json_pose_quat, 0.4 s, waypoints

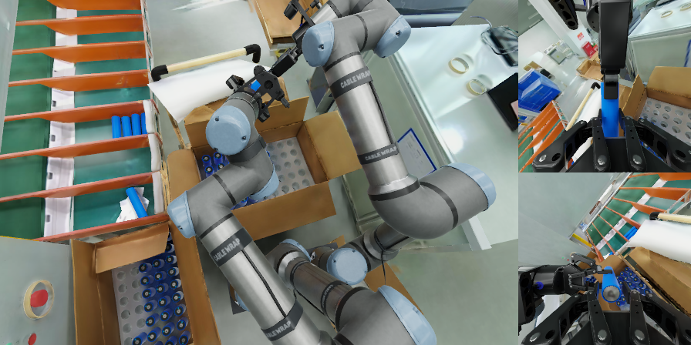R 538 35 552, -19 73 -65, 71 -36 -61, 50. L 524 72 521, 71 -36 -60, -68 -59 -44, 35. Camera 96 220 1083, 32 -18 -93, -23 -97 11
{"right": {"position": [0.538, 0.035, 0.552], "rotation": [0.409, -0.821, -0.391, -0.079], "gripper": 0.050}, "left": {"position": [0.524, 0.072, 0.521], "rotation": [0.024, -0.773, 0.452, -0.445], "gripper": 0.035}}

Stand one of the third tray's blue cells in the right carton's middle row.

{"right": {"position": [0.538, 0.036, 0.552], "rotation": [0.410, -0.820, -0.391, -0.079], "gripper": 0.010}, "left": {"rotation": [0.023, -0.773, 0.452, -0.444], "gripper": 0.000}}
